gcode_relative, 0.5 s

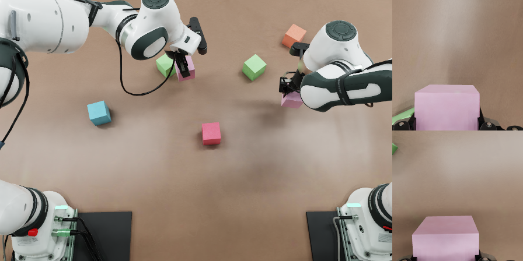R 370 -304 100, 3 2 -100, -17 -98 -2, 55. L 489 69 101, 5 -16 -99, -97 -25 -1, 59. Camera -98 24 1029, 35 1 -94, -1 -100 -1

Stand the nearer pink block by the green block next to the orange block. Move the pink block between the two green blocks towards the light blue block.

T1 G91 G1 X30.4 Y58.8 Z-9.3 A0.0 B0.2 C6.5 S14.3
T2 G91 G1 X-32.7 Y58.8 Z-12.7 A0.2 B0.2 C-6.9 S18.7
